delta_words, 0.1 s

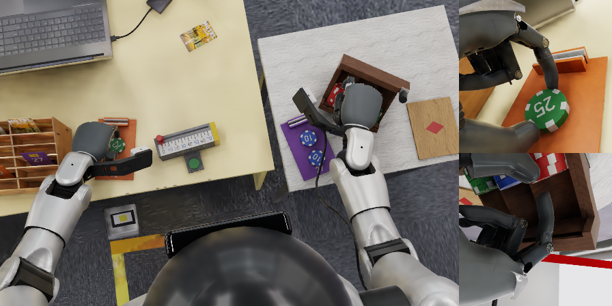R 269 1171 346, 3 82 56, 33 -54 77, 12, tips 48 118 97, 41 132 118, 16 103 60, 2 115 66, -20 114 63. L -283 1241 224, 2 100 1, -12 1 -99, 36, tips 57 -111 108, 46 -158 112, 21 -111 51, 1 -118 56, -19 -119 55. Camera 1260, 0 99 16, 100 0 0

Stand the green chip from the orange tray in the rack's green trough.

R left 14 up 19 near 9 tipaway 1 ccw 2 open 14t500498503i500503501 L right 1 up 24 away 1 tipaway 1 close 21t500500500i500500500
